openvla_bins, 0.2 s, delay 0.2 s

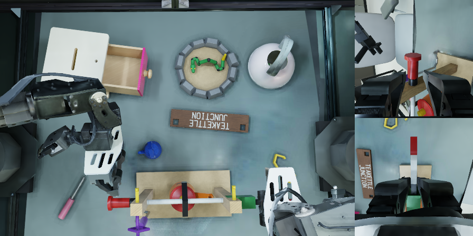R 174 171 631, 1 11 99, 2 99 -11, 9. L -129 144 643, 1 84 54, -2 -54 84, 23. Camera 858, 0 -12 -99

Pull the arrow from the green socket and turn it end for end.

127 128 127 129 130 129 83 128 128 128 128 128 128 99
